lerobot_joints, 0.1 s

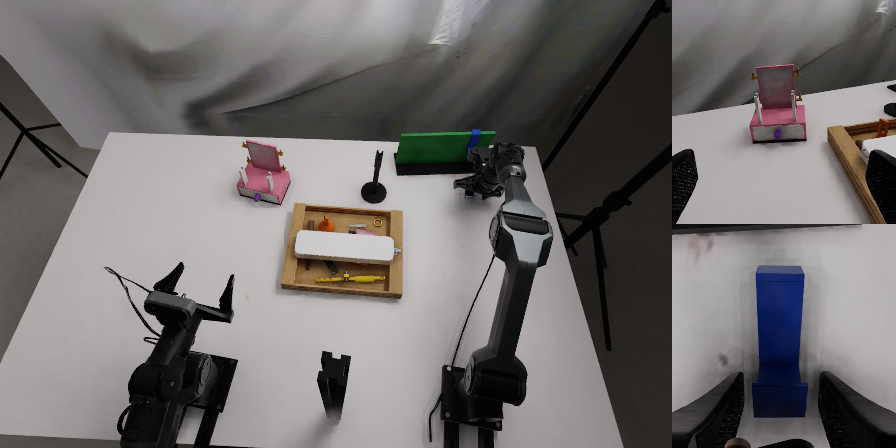R joints -10 142 -120 2 59 -11, 536 -382 23, 21 0 -98, 1 -100 0, 43. L joints 2 -1 -1 -15 16 21, 168 273 214, 98 -14 -13, -16 -98 -11, 100. Camera -119 -6 930, 51 2 -86, 5 -100 0
{"right_j1.pos": -10.4, "right_j2.pos": 142.5, "right_j3.pos": -120.2, "right_j4.pos": 1.9, "right_j5.pos": 59.0, "right_j6.pos": -11.4, "right_grip.pos": 43, "left_j1.pos": 2.1, "left_j2.pos": -0.5, "left_j3.pos": -1.4, "left_j4.pos": -15.1, "left_j5.pos": 16.4, "left_j6.pos": 21.1, "left_grip.pos": 100}

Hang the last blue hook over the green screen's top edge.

{"right_j1.pos": -10.2, "right_j2.pos": 142.4, "right_j3.pos": -120.3, "right_j4.pos": 2.2, "right_j5.pos": 57.7, "right_j6.pos": -11.5, "right_grip.pos": 44, "left_j1.pos": 2.1, "left_j2.pos": -0.5, "left_j3.pos": -1.4, "left_j4.pos": -15.1, "left_j5.pos": 16.4, "left_j6.pos": 21.1, "left_grip.pos": 100}
